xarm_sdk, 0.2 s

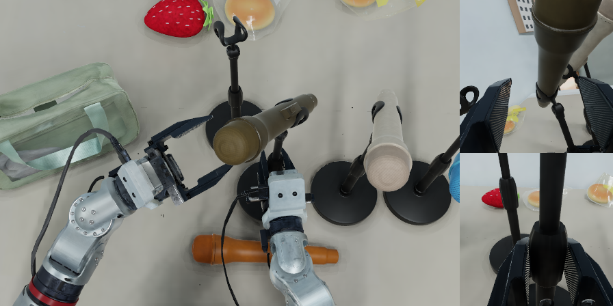R 382 -15 123, 98 16 -10, 16 -99 0, 24. L 324 65 298, 42 -85 32, -80 -51 -30, 55. Camera 59 35 903, 38 2 -92, 5 -100 0
right.set_servo_cartesian([381.6, -14.8, 123.1, -179.8, -84.3, 9.1])
right.set_gripper_position(251)
left.set_servo_cartesian([323.5, 64.9, 297.8, -43.8, -63.9, 163.3])
left.set_gripper_position(567)

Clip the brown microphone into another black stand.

right.set_servo_cartesian([378.2, -11.2, 129.0, -177.1, -85.6, 20.4])
right.set_gripper_position(0)
left.set_servo_cartesian([367.0, 74.2, 240.3, -37.9, -75.1, 166.7])
left.set_gripper_position(555)
